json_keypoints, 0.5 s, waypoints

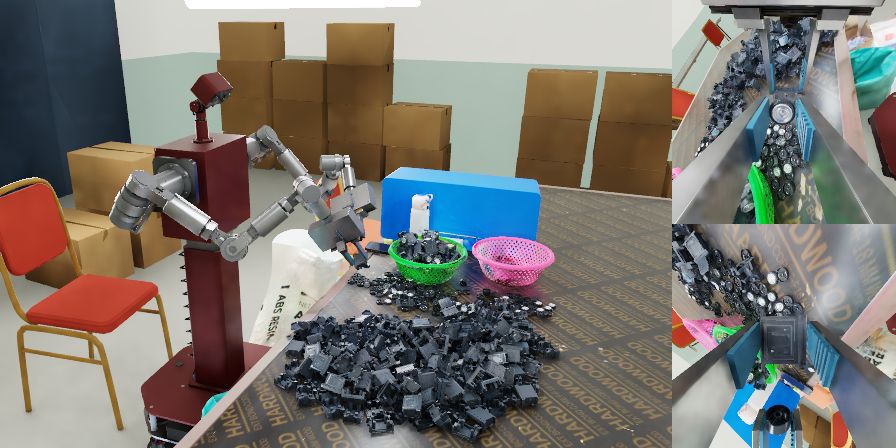R 523 -11 137, 45 35 -82, -87 -4 -49, 40. L 500 60 182, 38 -73 -57, -87 -7 -49, 23. Camera 1034 -1616 863, -32 88 -34, 94 34 0
{"right": {"points": [469.6, -52.9, 235.9, 549.2, -9.4, 151.8, 497.2, -12.0, 122.5]}, "left": {"points": [454.0, 147.5, 250.8, 481.0, 59.0, 171.5, 518.3, 61.8, 192.7]}}

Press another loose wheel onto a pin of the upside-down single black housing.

{"right": {"points": [468.9, -54.5, 235.3, 531.8, -11.7, 142.0, 514.4, -12.3, 132.1]}, "left": {"points": [467.0, 119.1, 233.0, 503.8, 31.0, 159.6, 521.2, 32.4, 169.5]}}
